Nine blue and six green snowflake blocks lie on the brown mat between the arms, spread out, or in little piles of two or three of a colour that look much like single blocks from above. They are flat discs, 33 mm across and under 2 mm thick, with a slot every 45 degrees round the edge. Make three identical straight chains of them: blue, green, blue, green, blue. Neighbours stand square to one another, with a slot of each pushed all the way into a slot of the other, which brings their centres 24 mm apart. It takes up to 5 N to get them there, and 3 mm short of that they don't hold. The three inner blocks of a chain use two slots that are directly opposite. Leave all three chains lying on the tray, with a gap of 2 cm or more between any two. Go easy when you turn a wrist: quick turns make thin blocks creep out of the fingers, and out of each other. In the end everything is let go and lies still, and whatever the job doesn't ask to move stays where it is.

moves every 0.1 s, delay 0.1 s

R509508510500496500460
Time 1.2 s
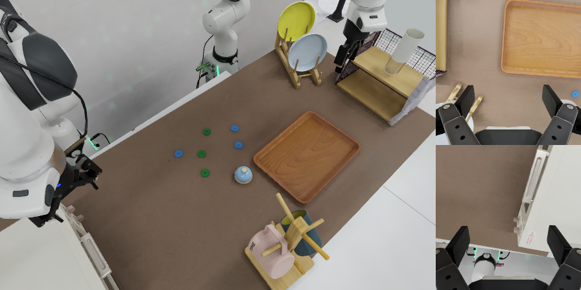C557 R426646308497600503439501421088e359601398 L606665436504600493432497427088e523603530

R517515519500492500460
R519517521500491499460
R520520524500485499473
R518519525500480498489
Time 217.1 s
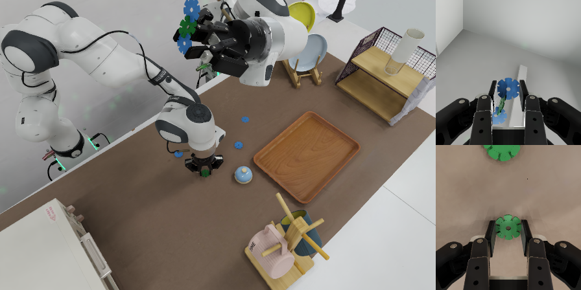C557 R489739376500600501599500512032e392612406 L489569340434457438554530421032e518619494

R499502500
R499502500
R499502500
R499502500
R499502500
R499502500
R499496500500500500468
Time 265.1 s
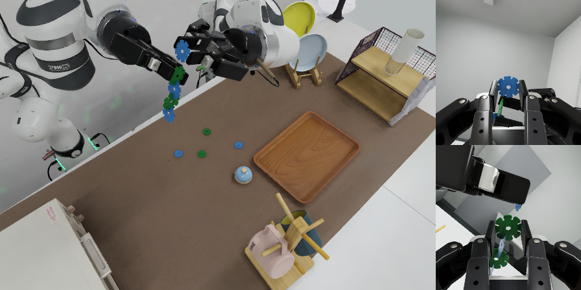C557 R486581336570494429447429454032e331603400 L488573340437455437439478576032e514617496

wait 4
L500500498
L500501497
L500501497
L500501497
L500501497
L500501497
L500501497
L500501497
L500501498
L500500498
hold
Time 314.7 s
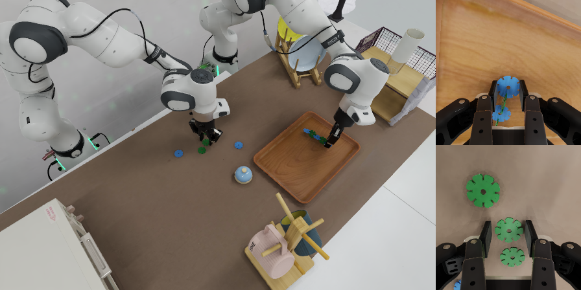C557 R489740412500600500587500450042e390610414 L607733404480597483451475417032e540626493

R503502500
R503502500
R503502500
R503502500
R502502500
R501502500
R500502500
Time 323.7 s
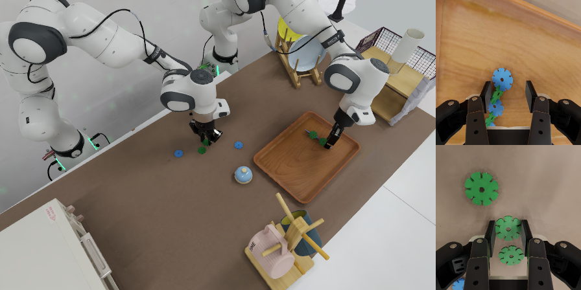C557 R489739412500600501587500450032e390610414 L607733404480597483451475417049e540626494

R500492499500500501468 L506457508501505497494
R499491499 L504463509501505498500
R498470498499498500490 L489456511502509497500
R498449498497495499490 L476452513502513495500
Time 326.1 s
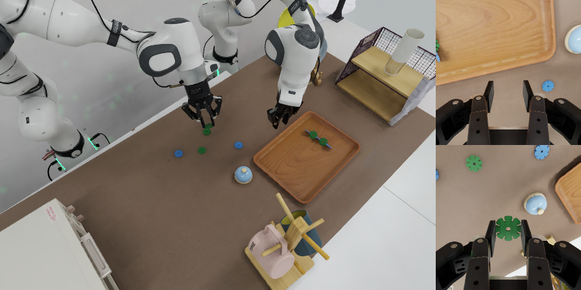C557 R493694398522593470597479506032e364601406 L554706408496600495413494451042e518605518

R473466476492490499490 L462501504501506496500
R473465474490489499490 L462504505502506495500
R473462470489488499490 L457506505502507495500
R473469475491491499490 L465505504501505496500
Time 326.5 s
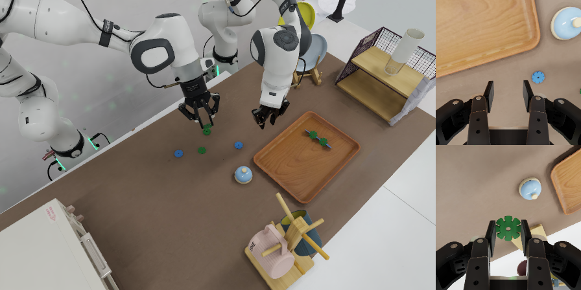C557 R492686392527589464596478518032e359601404 L542706408499600497409498458042e516605520

R473468475491491499490 L466510504501506496500
R473467473489490499490 L467515504501506496500
R473464470488488499490 L463521504502507495500
R474470476491491499490 L471517503502505496500
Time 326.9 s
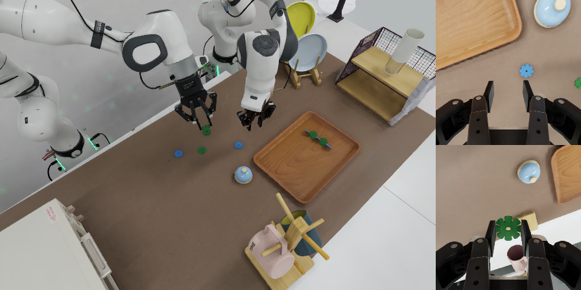C557 R491679386531585458593480530032e354600403 L531709408501600499407501464042e514604520

R473469476491491499490 L477526502502506496500
R474468475489490498490 L483534500502506495500
R474465471487489498490 L485545499503507495500
R475471477491492498490 L488538498502505496500
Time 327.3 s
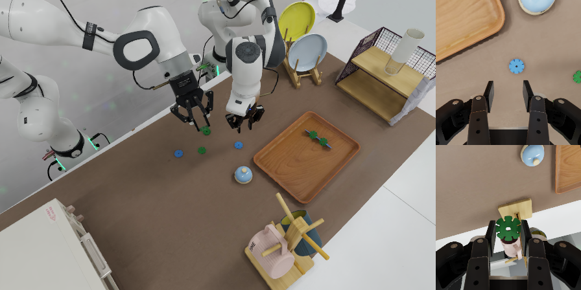C557 R490672379536581453590484540032e349600402 L524715409504600501405504470042e512605519

R475468475489490498490 L492539497502504496500
R475464472487488498490 L497539497501504497500
R476466473487489498490 L499534498501503497500
R474463470486489499490 L500532499501502498500
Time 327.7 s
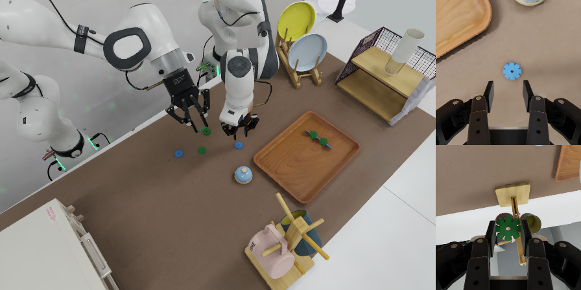C557 R489664373541574447586489551032e345601401 L521726409506600502403507475042e512607514

R474461468484488499490 L500528499
R475465472486489499490 L500522498
R474464470485489499490 L500518498
R474462469484489499490 L500515498
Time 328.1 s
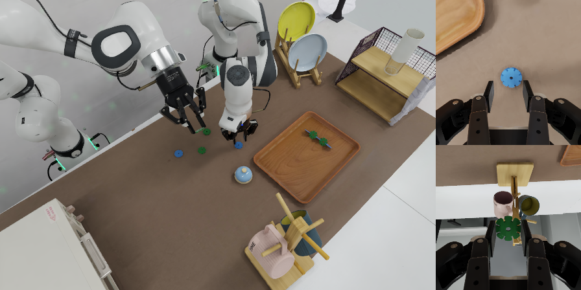C557 R488655365546566441580498560032e340601400 L521733409507600503403507476042e511608510

R475466473486490499490 L500512499
R474465471485490499490 L500509499
R474462470483490500490 L500507499
R474467474485492499490 L500506499
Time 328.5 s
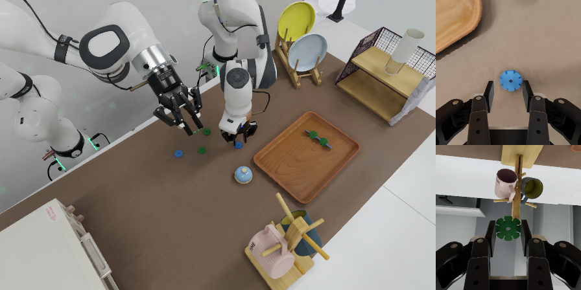C557 R487646357552557436573509568032e335602400 L521735409507600503403507476042e511609509

R474465473484492500490 L500506499
R474462472482491500490 L500506499
R474467475484492500490 L500505499
R474463473483493499490 L500504499
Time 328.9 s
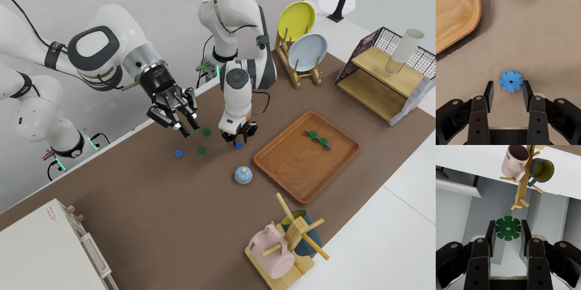C557 R486637350557546432567522571032e332602400 L521736408507600503403508477042e511609508

R474460472482493499490 L500502499
R476464476484494499490
R477460475483494500490
R478454475481494500490
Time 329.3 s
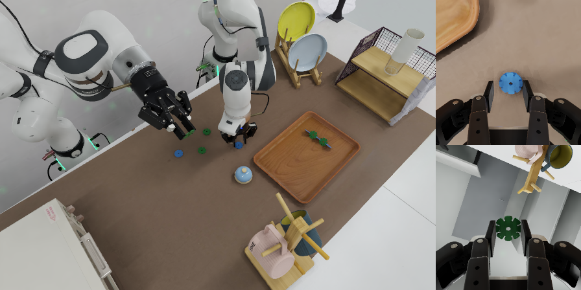C557 R485629343562535430561534571032e330603401 L521737408508600503403508476042e511610508

R480456478483495499490
R481452478482496499490
R482449479480496499490
R482453482483497499490
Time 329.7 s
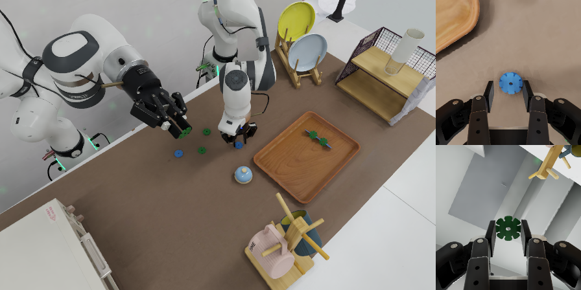C557 R484620337565524428557548567032e329603401 L521737408508600503403508476042e511610508

R484450484482497499490
R486447486480498499490
R488451489482498498490
R491449493482499498490
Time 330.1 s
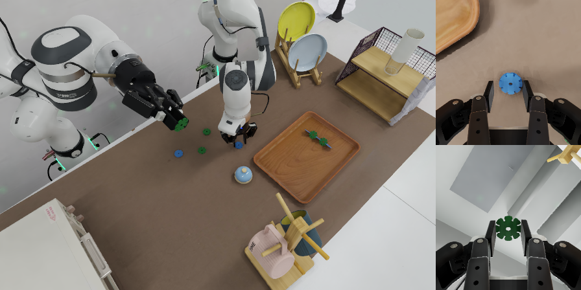C557 R484608334568511427554560559032e329603402 L521737408508600503403508476042e511610508

R494448496482499498490
R495451498483500499490
R497455500488500499490
R498460501493501499490
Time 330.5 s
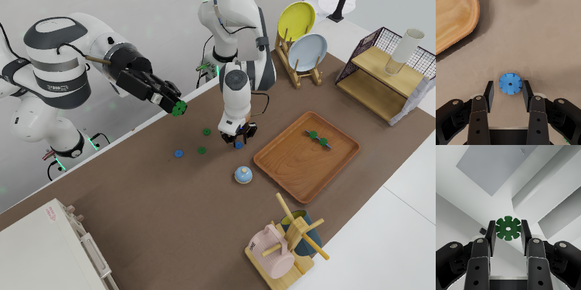C557 R484597334570499428553569550032e329603402 L521736408508600502403508476042e511610508

R498464501496501498490
R496468500
R494473498
R492478496
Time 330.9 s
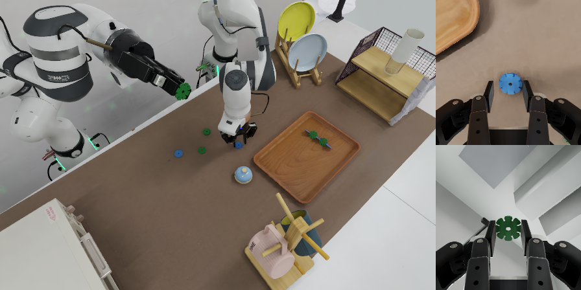C557 R487589337570495429552572546032e331603402 L521736408508600502403508476042e511610508

R491481496
R491482496
R491481496
R491480496
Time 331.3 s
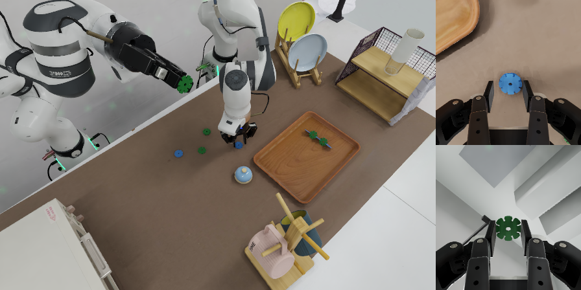C557 R488586338570494429552572546032e332602402 L521736408508600502403508476042e511610508

R491480496
R490483495502502499490
R489486494502502499490
R488488493
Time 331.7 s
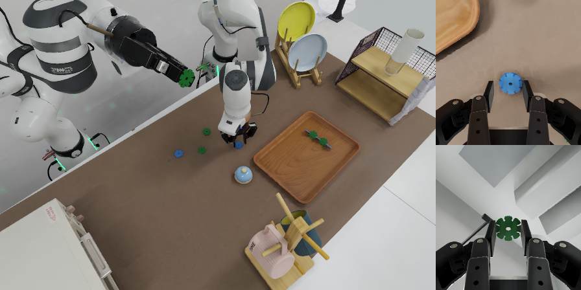C557 R489584339570495429552572546032e333602403 L521737408508600503403508476042e511610508

R488489493501502498490
R488490493501502498490
R488491494
R490493497
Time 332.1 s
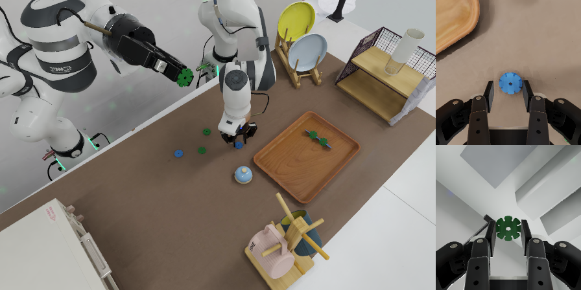C557 R488582337569495428553571546032e333602403 L521736408508600503403508476042e511610508

R492496500
R494498502
R494500502
R495501502
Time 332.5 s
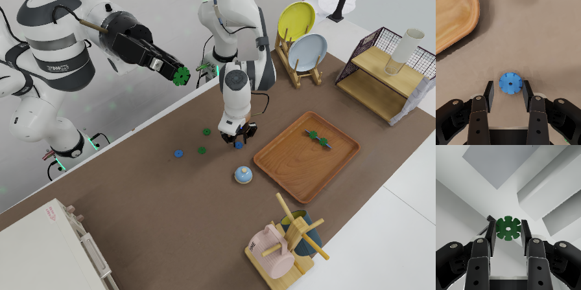C557 R487581336569494428554571546032e333602403 L521736408508600503403508476042e511610508

R496502502
R497504501
R498505501
R498505501
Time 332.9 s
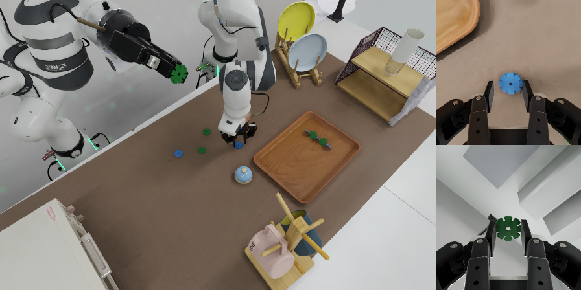C557 R486580337569494428554571546032e332602403 L521736408508600503403509476042e511610508

R499503501
hold
hold
hold
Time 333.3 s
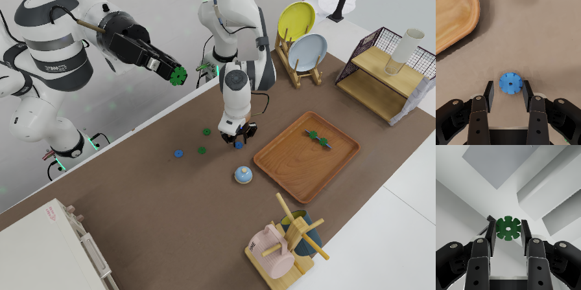C557 R485581337569495428554571546032e331602403 L521736408508600503403509476042e511610508

hold
L500501500
L499503500
L499505500
L499506500
L499507500
L499508500
L499509500
L499510500
L499510500
L499509500
L500509499
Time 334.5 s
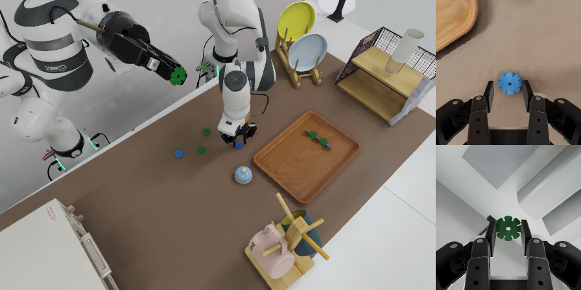C557 R485581337569495428554571546032e331602403 L521737408508600503403509476042e511610507

L500509499
L500508499
L500508499
L500507499
L500507499
L500507498
L500505499
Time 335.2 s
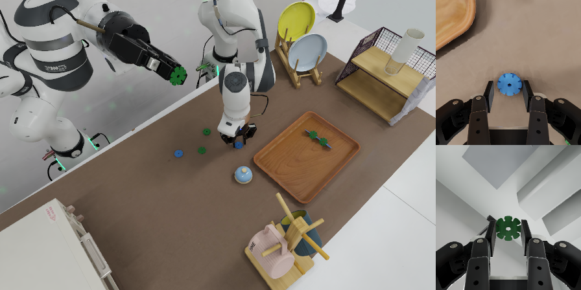C557 R485581337569495428554571546032e331602403 L521738408508600503403509476042e511610507

L500503499
hold
hold
hold
